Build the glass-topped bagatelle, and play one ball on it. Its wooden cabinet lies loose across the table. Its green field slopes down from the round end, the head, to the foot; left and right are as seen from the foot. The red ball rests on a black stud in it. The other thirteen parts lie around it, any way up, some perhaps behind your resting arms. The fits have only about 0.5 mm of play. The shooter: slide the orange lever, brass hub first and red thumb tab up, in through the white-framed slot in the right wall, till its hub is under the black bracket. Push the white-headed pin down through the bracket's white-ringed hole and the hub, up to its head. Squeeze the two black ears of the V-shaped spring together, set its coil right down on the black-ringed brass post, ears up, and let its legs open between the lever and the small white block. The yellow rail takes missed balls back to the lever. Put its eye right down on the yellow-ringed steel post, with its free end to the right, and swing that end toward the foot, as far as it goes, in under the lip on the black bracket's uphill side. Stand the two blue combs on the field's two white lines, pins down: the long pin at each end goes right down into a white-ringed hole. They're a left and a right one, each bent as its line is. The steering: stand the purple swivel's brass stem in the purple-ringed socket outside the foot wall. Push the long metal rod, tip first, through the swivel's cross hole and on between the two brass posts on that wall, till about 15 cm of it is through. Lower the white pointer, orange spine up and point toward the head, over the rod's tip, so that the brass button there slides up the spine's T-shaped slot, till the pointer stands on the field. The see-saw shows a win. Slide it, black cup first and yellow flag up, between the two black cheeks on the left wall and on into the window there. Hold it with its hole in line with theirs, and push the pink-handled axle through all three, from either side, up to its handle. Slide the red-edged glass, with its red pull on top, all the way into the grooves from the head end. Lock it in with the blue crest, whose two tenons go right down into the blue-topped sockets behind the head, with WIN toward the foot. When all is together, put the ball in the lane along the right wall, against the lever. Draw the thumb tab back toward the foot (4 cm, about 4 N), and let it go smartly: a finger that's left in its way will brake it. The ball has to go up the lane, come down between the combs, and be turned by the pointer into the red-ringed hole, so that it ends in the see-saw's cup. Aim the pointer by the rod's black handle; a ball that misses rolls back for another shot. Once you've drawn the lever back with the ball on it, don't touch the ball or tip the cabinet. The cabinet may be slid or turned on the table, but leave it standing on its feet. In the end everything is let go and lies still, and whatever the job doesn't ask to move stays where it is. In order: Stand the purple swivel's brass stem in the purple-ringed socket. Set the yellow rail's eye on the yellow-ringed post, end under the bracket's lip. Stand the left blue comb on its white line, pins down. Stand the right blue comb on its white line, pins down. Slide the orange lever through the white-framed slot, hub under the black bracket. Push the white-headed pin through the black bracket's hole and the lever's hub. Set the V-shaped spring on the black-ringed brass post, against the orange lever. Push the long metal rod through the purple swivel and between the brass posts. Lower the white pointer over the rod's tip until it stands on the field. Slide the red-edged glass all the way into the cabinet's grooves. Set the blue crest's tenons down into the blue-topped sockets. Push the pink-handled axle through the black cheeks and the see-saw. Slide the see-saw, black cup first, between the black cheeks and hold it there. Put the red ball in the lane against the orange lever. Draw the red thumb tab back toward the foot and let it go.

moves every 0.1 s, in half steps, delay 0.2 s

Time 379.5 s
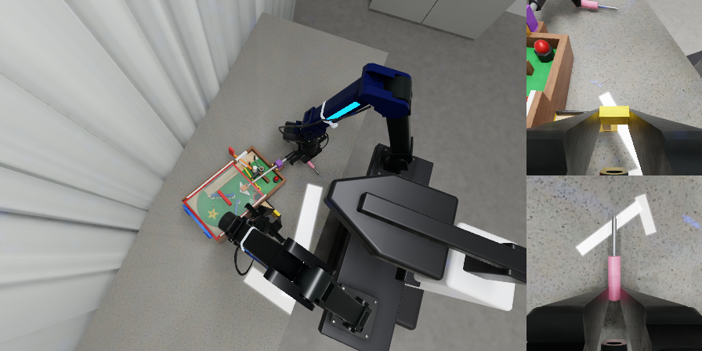C574 R544741334509599486421499439013 L514725280554572544570492429025

L496502501
L498502501
hold
L498504501
L498504501
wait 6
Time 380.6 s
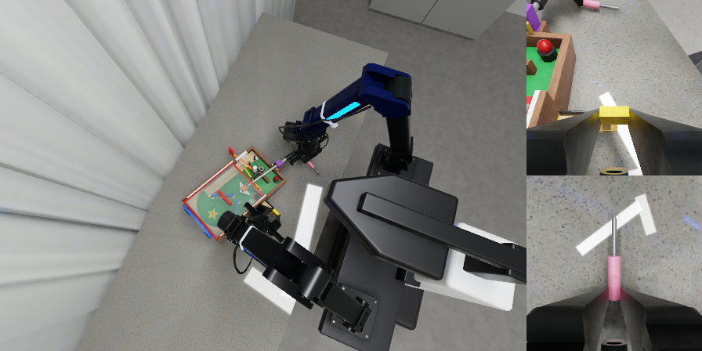C574 R544741334509599486421499439013 L513726281554572544570492429025

R500486500
R502472499
R498460494500508500490
R495458487502518499490
R482474471502542499490
R471492455501564502490
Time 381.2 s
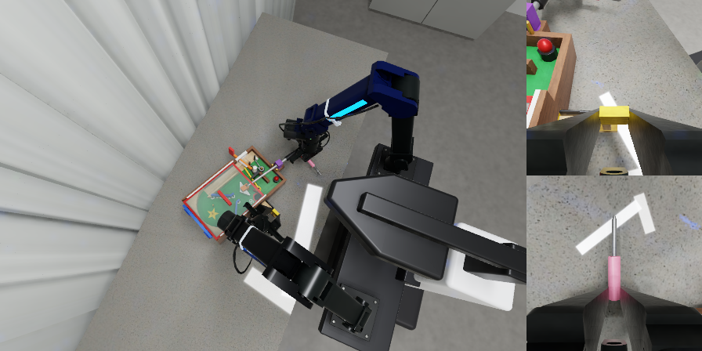C574 R543735334508599487419499441013 L513726281554572544570492429025

R465504445500582504490
R460508443500590504490
R460508443495592504490
R462508442491592504490
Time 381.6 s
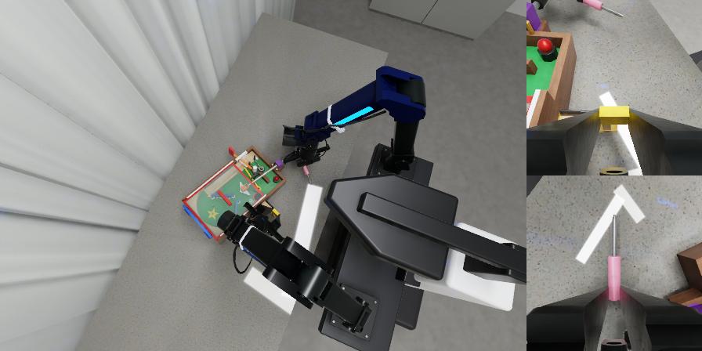C574 R538733325501599486403498476012 L513726281553572544570492429025

R466506441488592503490
R467506440486592501490
R468506442483588500490
R471506445481582501490
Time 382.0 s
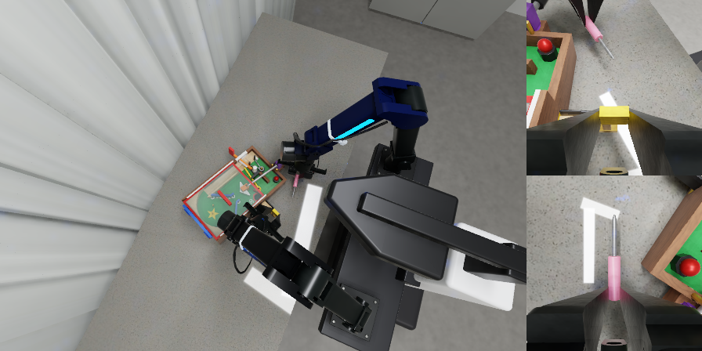C574 R531734314490598483405496531012 L513726281553572544570492429025

R476516456485560500490
R478526466489538500490
R484522483496520500490
R488512492498508501490
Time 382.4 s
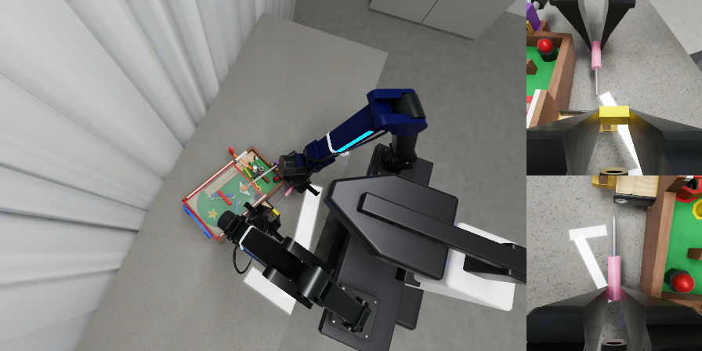C574 R526737305482596481427500568012 L513726281553572544570492429025

R493504499
hold
hold
hold
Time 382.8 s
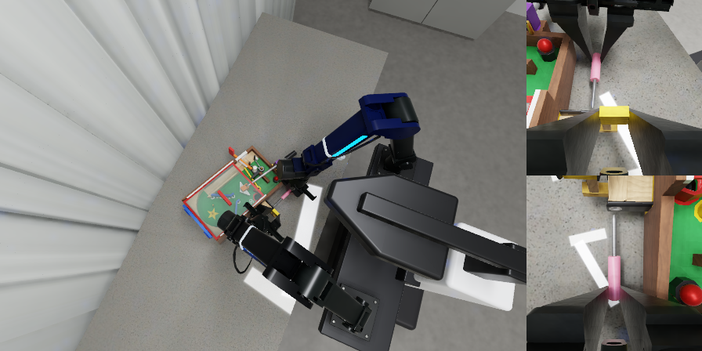C574 R524739303480596480431501572012 L513726281553572544570492429025

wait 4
R500498500499500498508
R500496500
R499496498
R499498496
R496498495
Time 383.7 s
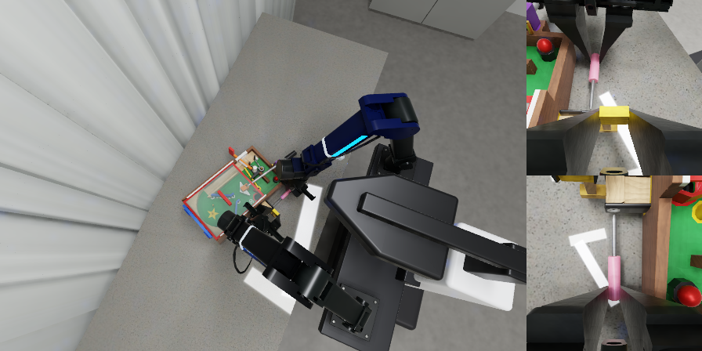C574 R524738303481596480431501573013 L513726281554572544570492429025

R495500493
R495500493
R494498491
R494498491
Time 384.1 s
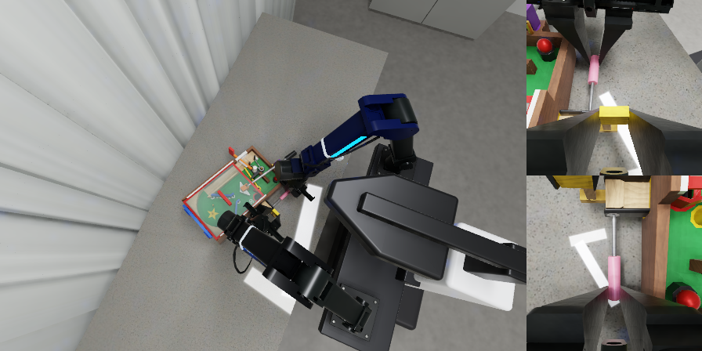C574 R523738302481596480431501573013 L513726281554572544570492429025

R492498490
R489498489
R489498487
R493498492
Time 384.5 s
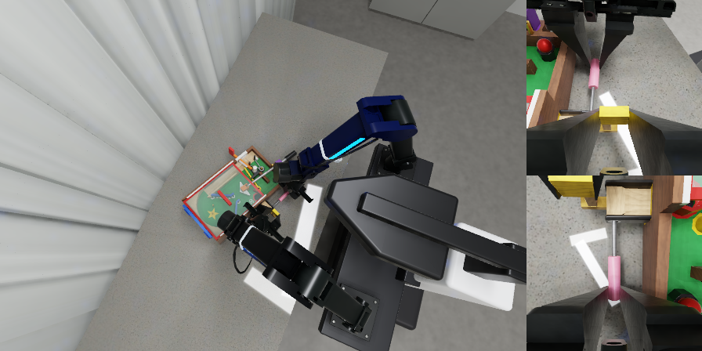C574 R521738301481596480431501573013 L513726281554572544570492429025

R493498492
R492498490
R491498488
R491498488
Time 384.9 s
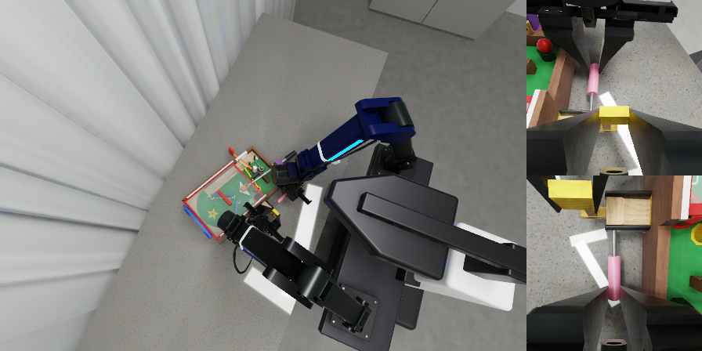C574 R520738299481596480431501573013 L513726281554572544570492429025

R489496489
R489498489
R495498493
R499498496
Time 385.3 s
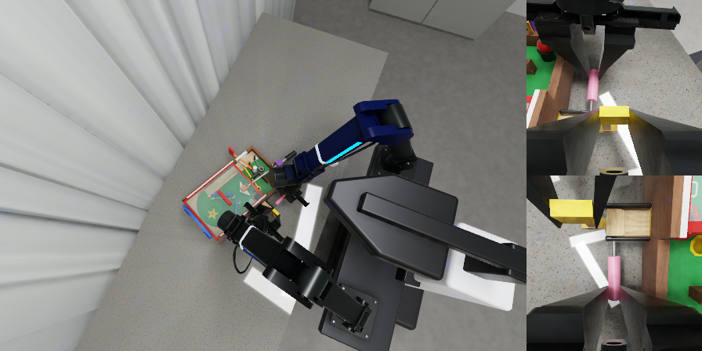C574 R518737297481596480431501573013 L513726281554572544570492429025

hold
hold
L500500500500500500514
L500500500500500500513
L500498500500500500510
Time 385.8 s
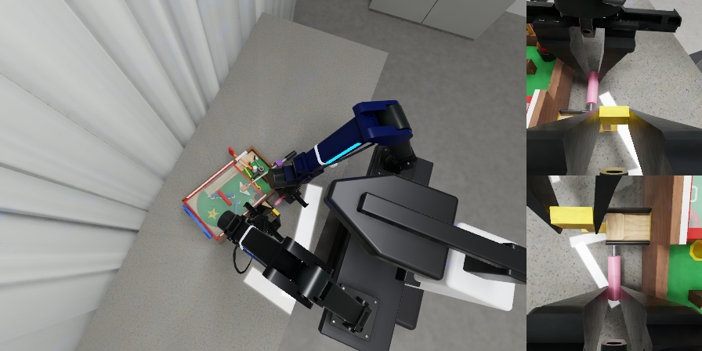C574 R517737297481596480431501573013 L513726281554572544570492429026

hold
hold
hold
hold
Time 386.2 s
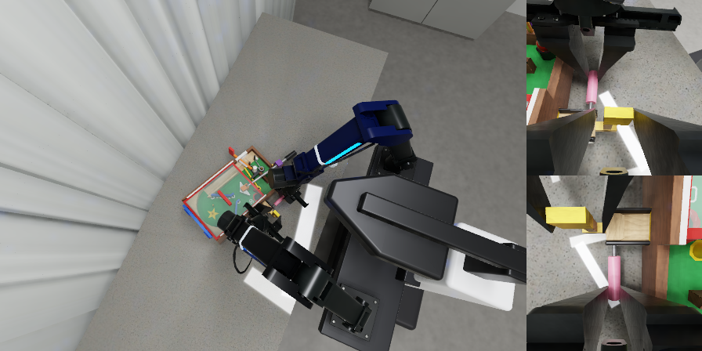C574 R517737297481596480431501573013 L513726281553572544570491429037

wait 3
R496500495
R491498493
R491500493
R490500491
R489498489
R492500490
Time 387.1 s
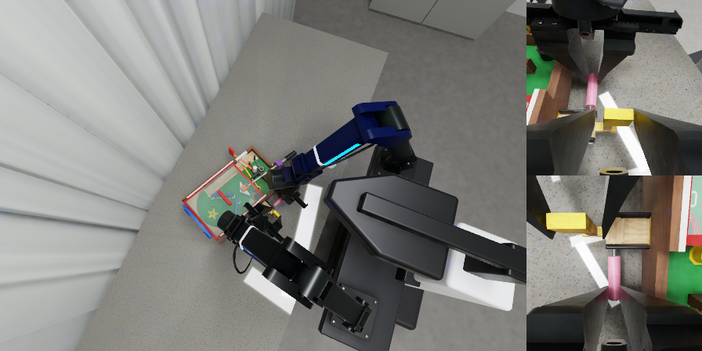C574 R516737296482596481431502573013 L513726281554572544570491429037

R487498488
R483498485
R489500489
R486498486
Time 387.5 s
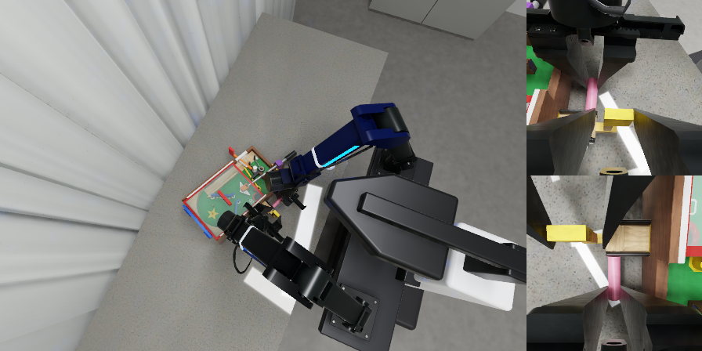C574 R515737295482597481431502573013 L513726281554572544570491429037

R500500500500500500500
hold
hold
hold
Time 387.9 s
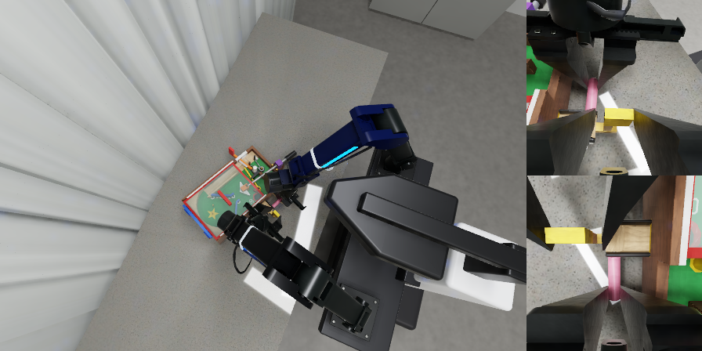C574 R515737295483597482432502573013 L513726281554572544570491429037

hold
R494500496497498503500
R491498493496498506500
R491498493496498506500
R491496493
R491496493497498503514
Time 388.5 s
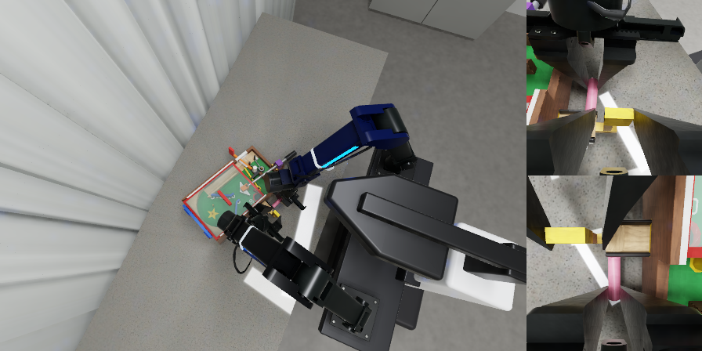C574 R515737295483597482432501573013 L513726281554572544570491429037

R491496493497498503507
R497498497
R503502501
R503504501
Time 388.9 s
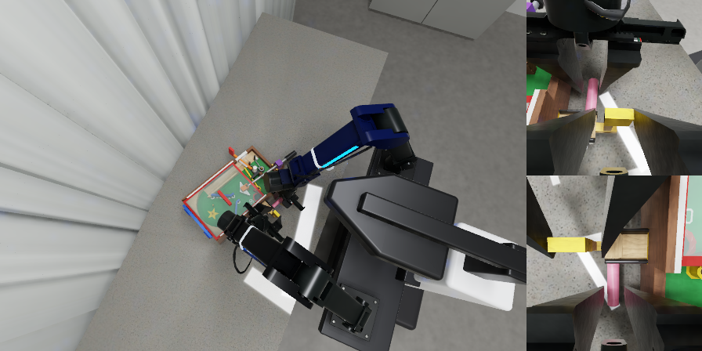C574 R514736294480596480431501573021 L513726281554572544570491429037

R504504500
R504504500
R509504505
R512506508
R510506509
R507504506
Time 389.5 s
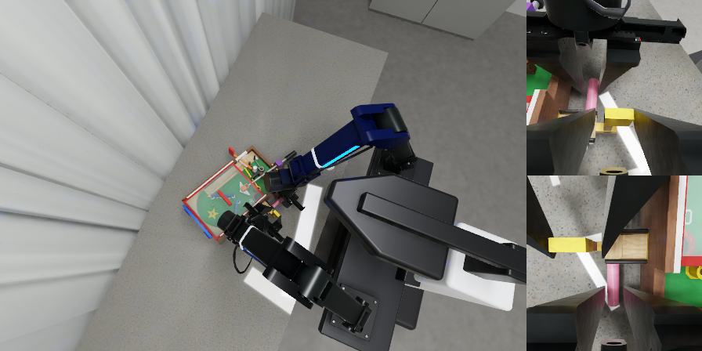C574 R514736294480596480431501573020 L513726281554572544570491429037

R504504505
R506504504
R506504504
R506504504
R506504504
R506504504
R506506504
R503504503
R503504503
R503504503
R501504504
R501504504
R503504501
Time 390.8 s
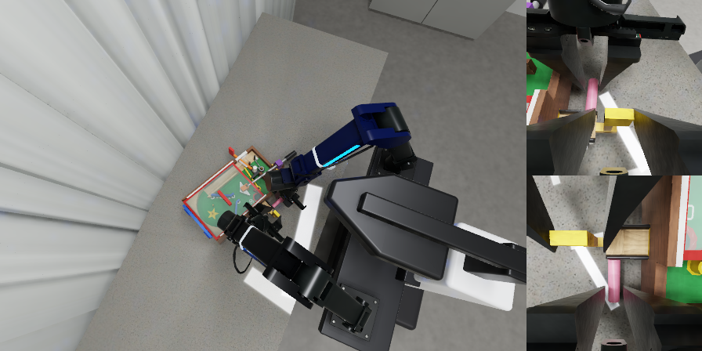C574 R515737294480596480431501572020 L513726281554572544570491429037

R503502501
hold
R503504501
hold
hold
R503504501
R503502501
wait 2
R503490503 L497490497
R507476506 L493478494
R508456514 L487460488501500502500
R511446523503500497500 L482450481500500504500
R504442552510500492500 L467450466503500525500
R494438576516500485500 L457458451507500540500
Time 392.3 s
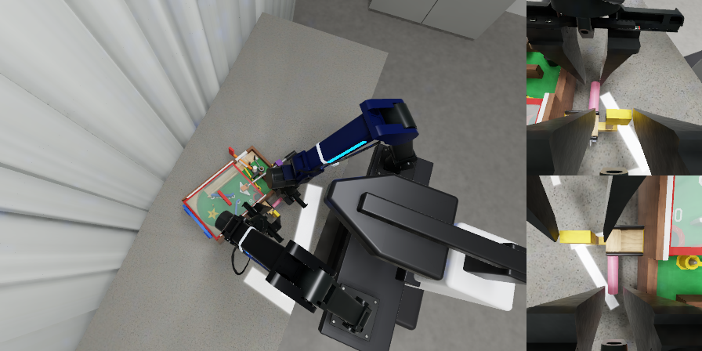C574 R515731296480596480431501572020 L512720280553572545570493429037

R488452589519500484500 L439464434509500561500
R494466587519498482500 L428468423508500574500
R500500554514496486500 L424466416504498580500
R502524527509496490500 L420464413501496584500
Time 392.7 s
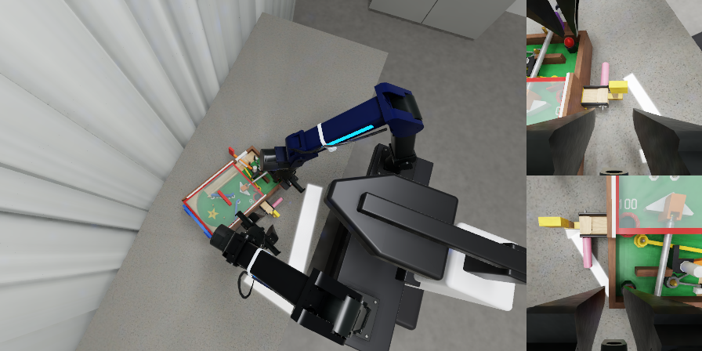C574 R513720309487598488432500573020 L504711270531582549569516430037

R502524506502498495500 L424460407497492583500
R498512505 L428456401492490583500
R495504504 L435450397486486583500
R499504503 L440446393481482583500
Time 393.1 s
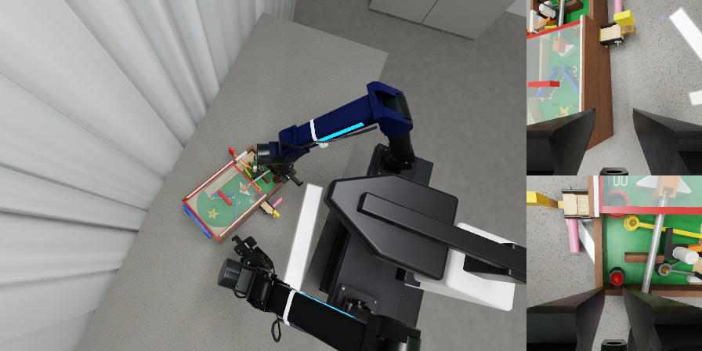C574 R513722314493599491431501572020 L492703252485585550556549433037

L450444397480480575500
L459446402479480566500
L470460435484486545500
L479472463488492530500
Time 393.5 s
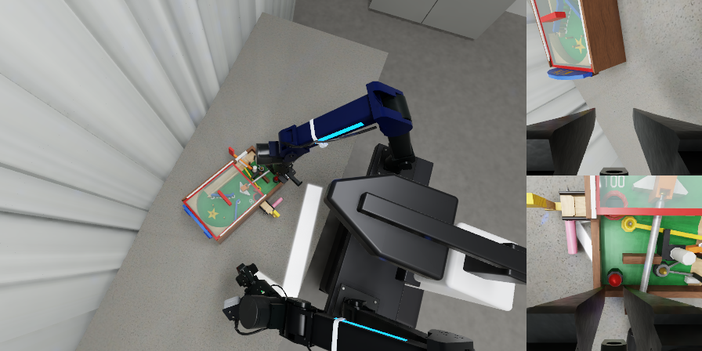C574 R512722314492599491431501572020 L485694232443573537537564433037

L487484484494498517500
L488488492496498510500
L490490496499500507500
L490490496499498507500
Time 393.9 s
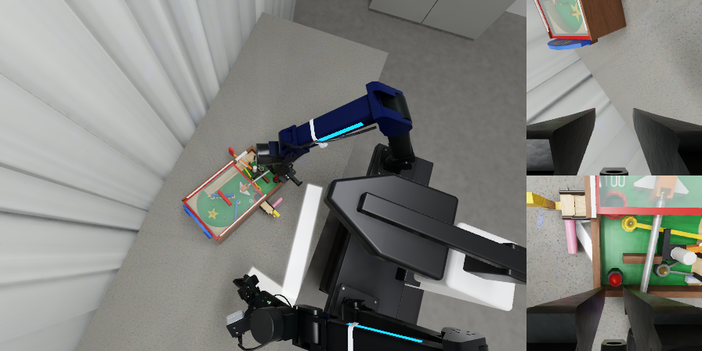C574 R513723314492599491431501572020 L484691226431566530531565430037

L490490497499500507500
L490490497499500507500
L490490497500500506500
L490490497500500506500
L490490497499500507500
L491490499499500507500
L491490499499498507500
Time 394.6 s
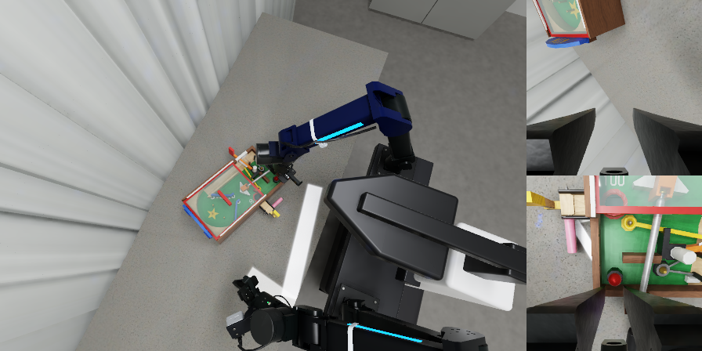C574 R513723314492599492431501572020 L483691225431566530531564430037

L490490497500498506500
L490490497
L490490497
L491490499
L491490499
L490490497
L490490497
L490492497
L490492497
L491490499
L491490499
L490490497
L490490497
L490490497
R500512500 L490490497
R498522501 L491490499
R497524499503500501500 L493492499
R496518500 L496496500
R495514498 L497496499
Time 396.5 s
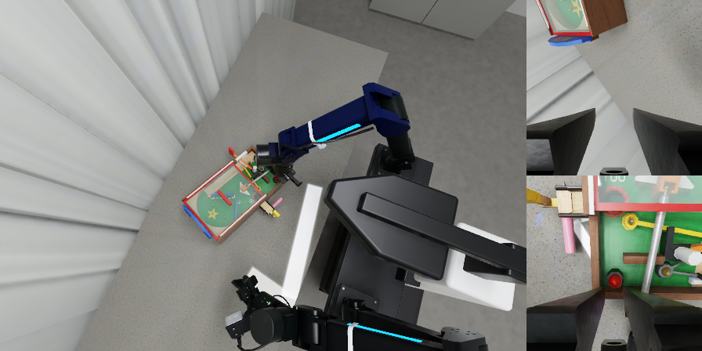C574 R513726314493599492431501572020 L483690226430564530530565430037

R499514496 L497496499
R499514496 L497496499
R499510496 L497498499
R499508496 L497498499
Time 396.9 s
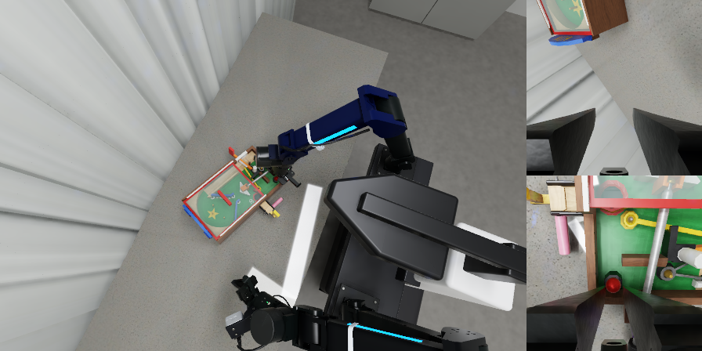C574 R512729315492599493431500572020 L483690226429564530530565430037

R499508496 L497498499
R499506496 L497498497
R499502496 L497498499
hold
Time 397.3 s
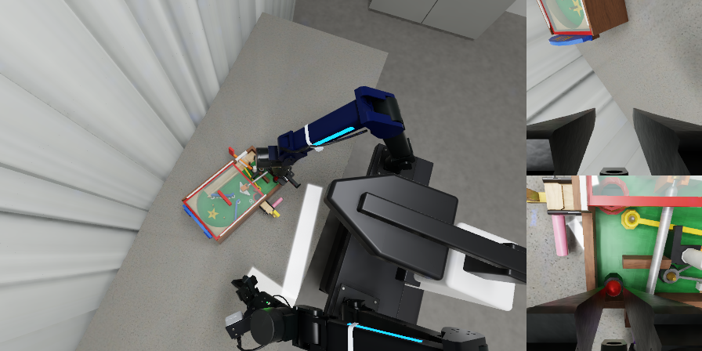C574 R512730315492599493431500572020 L483690226429564530530565430037

hold
hold
hold
hold
hold
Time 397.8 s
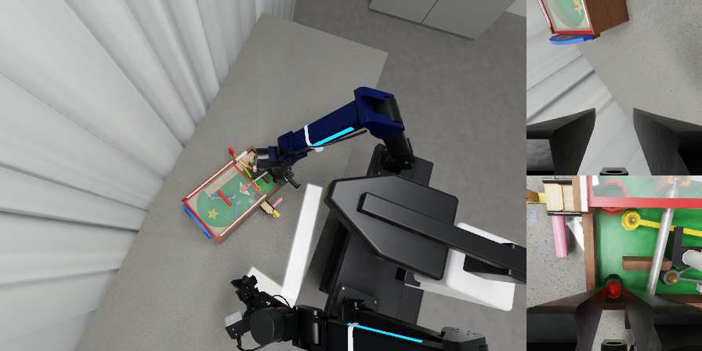C574 R512731314492599493431499572020 L482690226429564530530566430037

hold
R500500500500500500495
R500500500500500500495
R500500500500500500495
R500500500500500500495
R500500500500500500495
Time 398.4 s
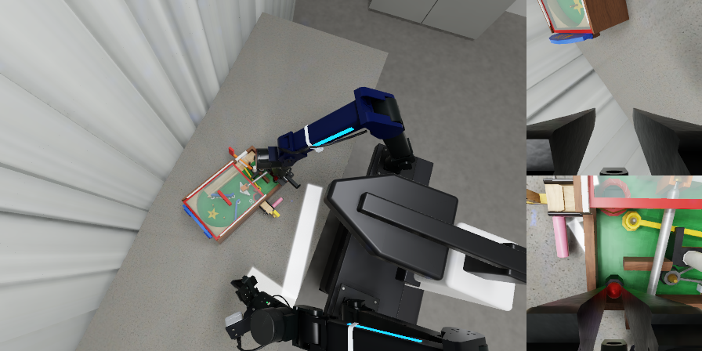C574 R512731314492599493431499572017 L482690225429564530530565430037

R500496500500500500508
R500492500
R500494500
R498494501
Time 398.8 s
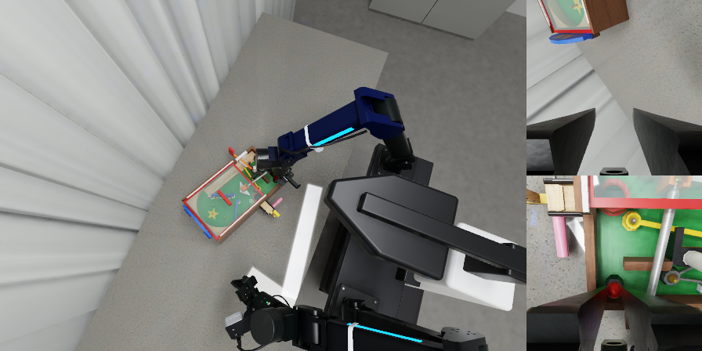C574 R512730314492599493431499572017 L482690225429564530530565430037

R498496501
R498496501
R498496501
R498496501
R497496499
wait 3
R498486501
R498474501
R493456503496498501500
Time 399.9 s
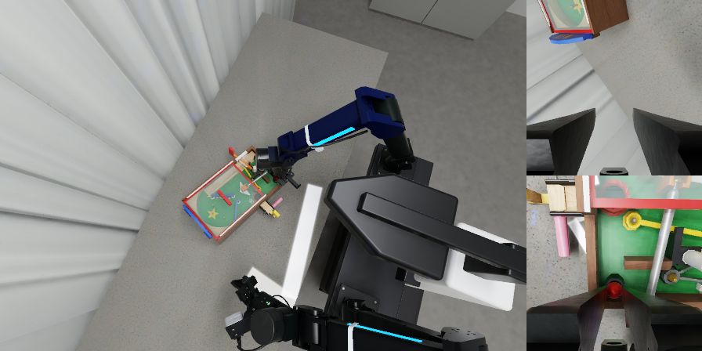C574 R512730314492599493431500572017 L482690225429564530530565430037

R488444507494494500500
R461440522481482506500
R436442534470470510500
R412466548461458522500
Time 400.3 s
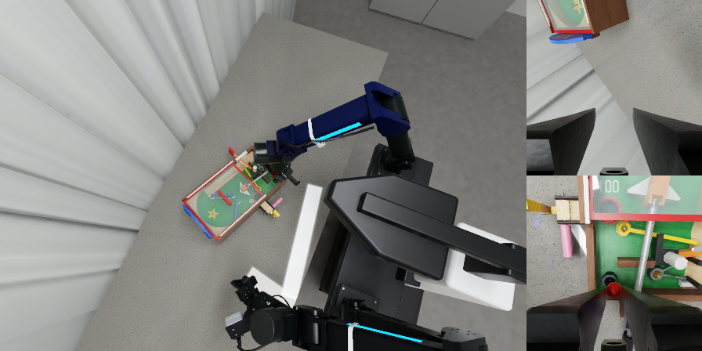C574 R509721315490599490430501571017 L482690225429564530530565430037

R403486547456450530500
R407514541460454535500
R414530532465458537500
R442538510478472526500
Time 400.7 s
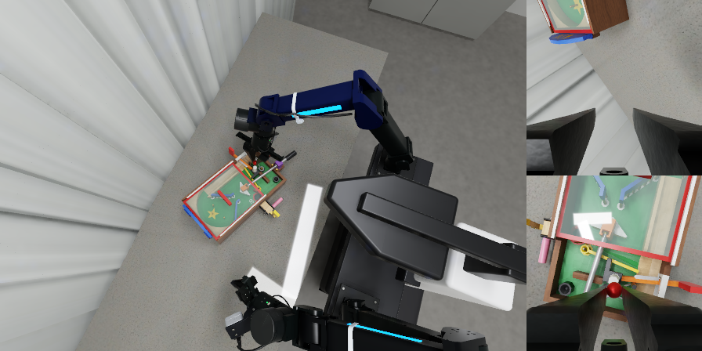C574 R490715325481591464415503553017 L482690225429564530530565430037

R465538499488482518500
R481522495494492511500
R488512496497496508500
R493504499
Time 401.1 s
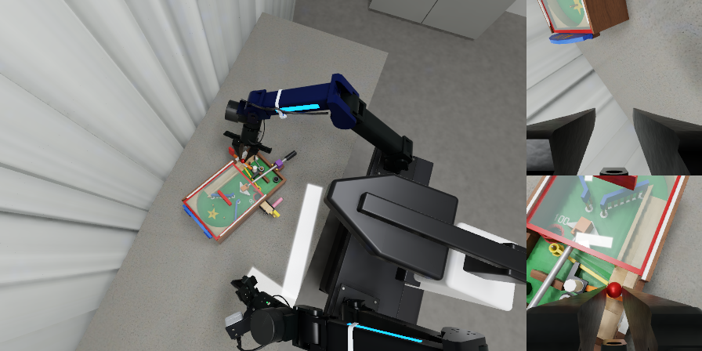C574 R481722328476583450408497539017 L482690225429564530530565430037

R497504499
R497504499
R497504499
R497504499
R497504499
R497504499
hold
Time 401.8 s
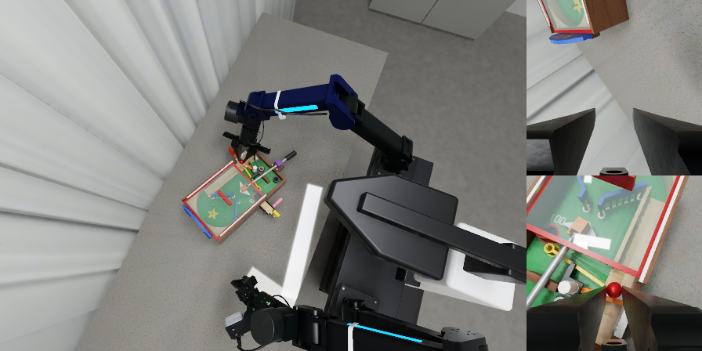C574 R480723327475582449408496539017 L482690225429564530530565430037

hold
hold
hold
hold
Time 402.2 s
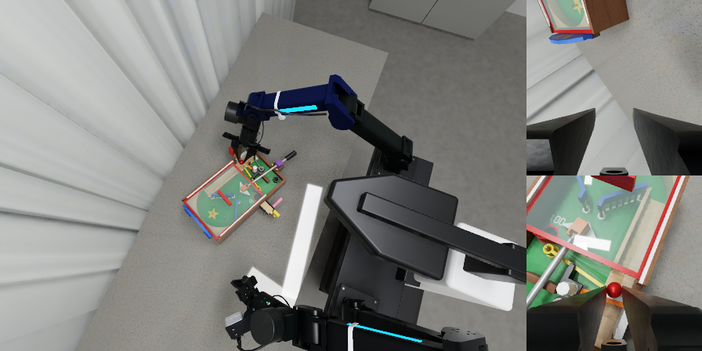C574 R480723327474582448408496539017 L482690225429564530530565430037

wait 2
R500498500
hold
R499506498
R497514497
R496518495
R495518493
R495512493
R495510493
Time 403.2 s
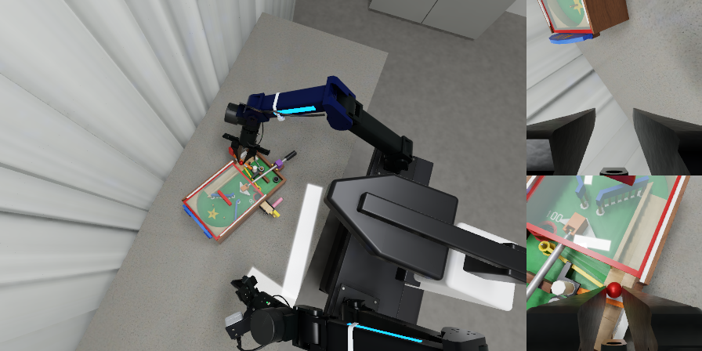C574 R479726327474582448408496539017 L482690225429564530530565430037

R495510493
R495512493
R497506493
R498502494
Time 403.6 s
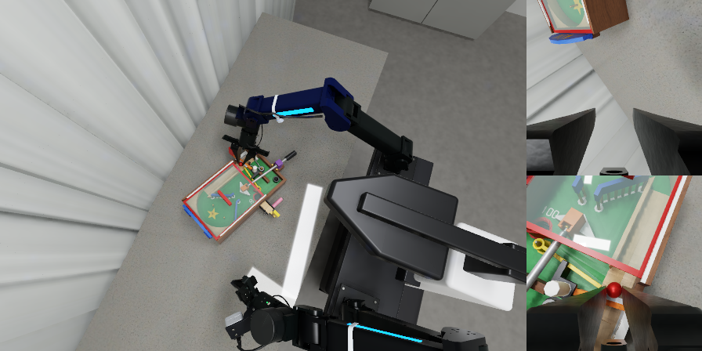C574 R479728327474581448408495538017 L482690225429564530530565430037

hold
hold
hold
hold
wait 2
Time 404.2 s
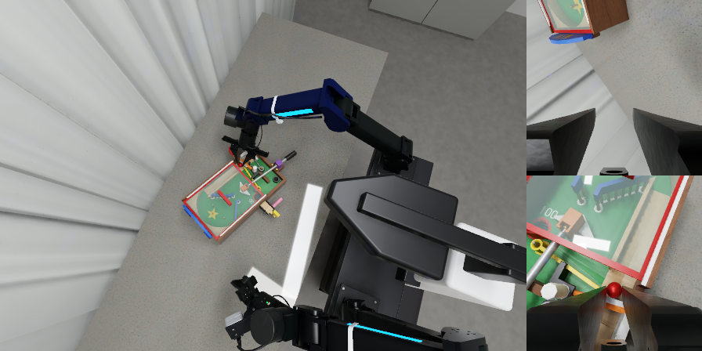C574 R478729326474581448408495538017 L482690225429564530530565430037

hold
R501500502500500500514
R500500500500500500508
hold
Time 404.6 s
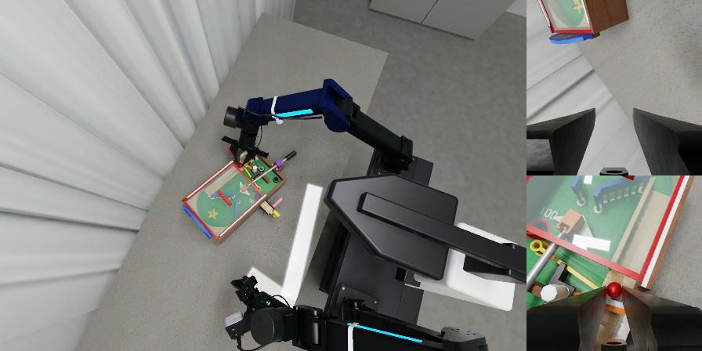C574 R478729326474582448408495538020 L482690225429564530530565430037

hold
hold
hold
hold
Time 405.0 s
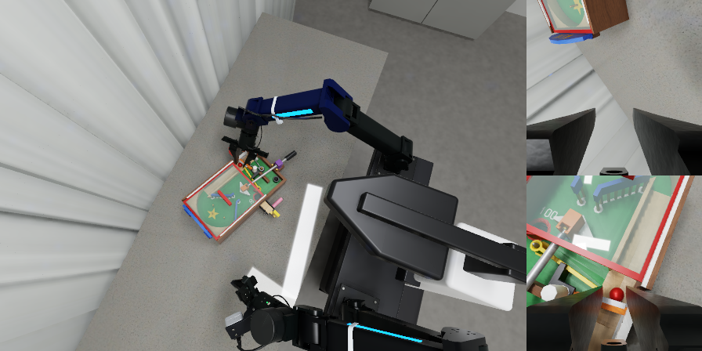C574 R478729326474582448408495538026 L482690225429564530530565430037

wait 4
R505492507 L484496526495508493500
R507482512 L471494550490514485500
R511466523503500501500 L458496588482522477491
R513456532 L454504611477526470491
R499458530521498504495 L462518625473528470483
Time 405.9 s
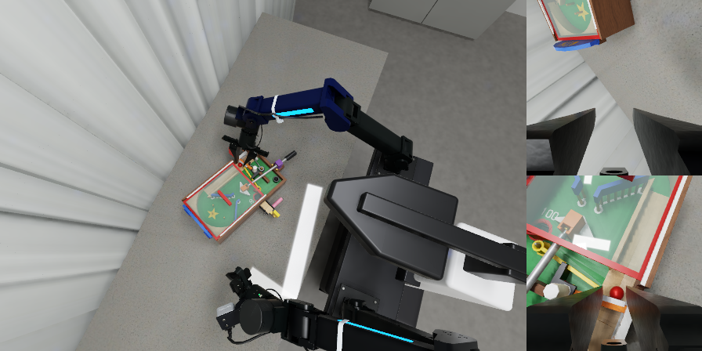C574 R479727327474582448408495539026 L478689233434569531529561426035

R487464527535498507495 L473528627469528471487
R468468521555498513486 L488540627467528472485
R454472519566498519488 L498546626466528473491
R448480521566502521490 L513556620464528475490
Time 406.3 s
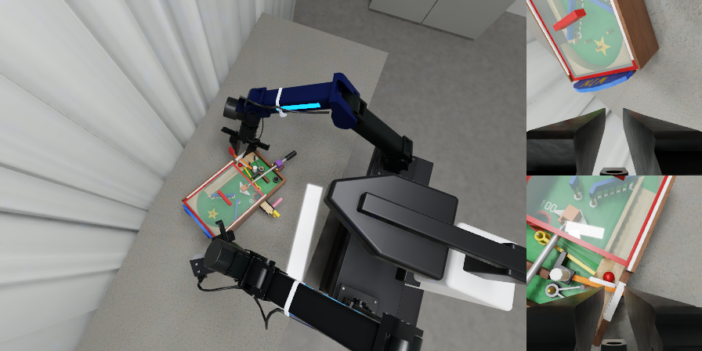C574 R478720332472588461408487538018 L468690259453583530522544413014

R451484522563506522500 L522562614463528478495
R466502522545508515496 L525568585467522483500
R477512518528506510500 L526570559473516487500
R488514513513504506500 L516564524482508492500
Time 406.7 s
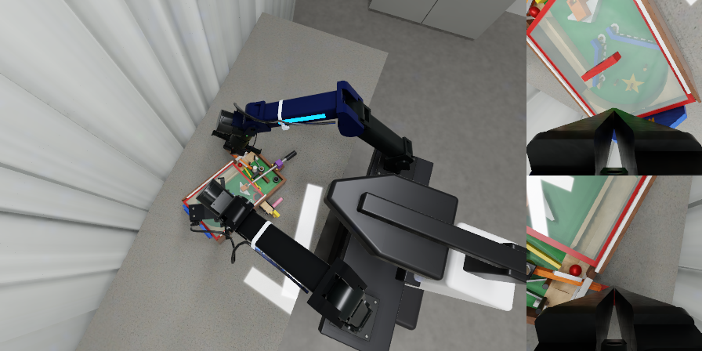C574 R469717334461592497411463528000 L469699284470593520508523403000

R497514508507502501500 L508558503490502497500
R500506504 L500540496
L499528496
L500516496
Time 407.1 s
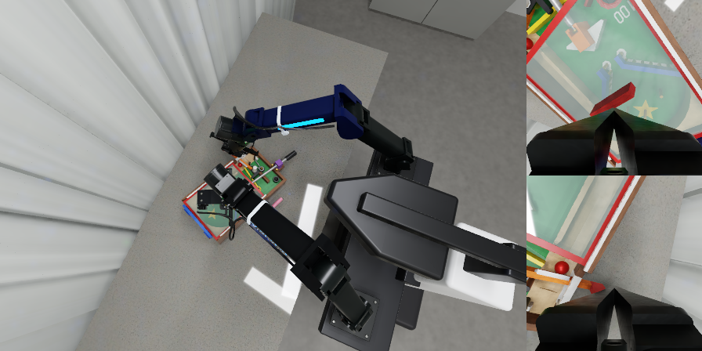C574 R467718335458591505413458526000 L471710290474596513503515401000

L502512495
L504512494
L504512494
L502512495
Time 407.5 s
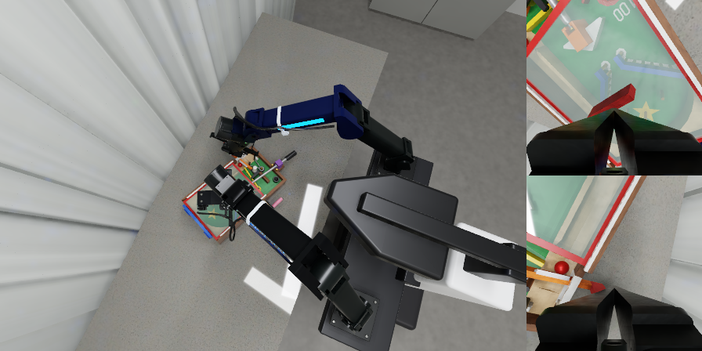C574 R467719336458591505413458526000 L471711290473595513504515401000

L502510495
L502510495
L502510495
L502510495
L502510495
L502506495
L503504497
